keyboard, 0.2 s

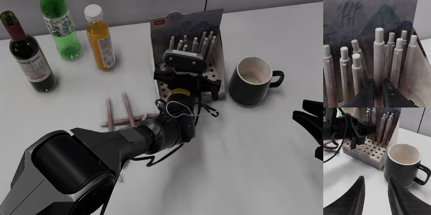R 267 529 295, -66 36 66, 71 0 71, 25. L 71 599 470, 22 26 94, 97 2 -23, 9. Camera 697, 0 87 50, 100 0 0

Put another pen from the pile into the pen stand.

R> s11 x1 L> f8 x9
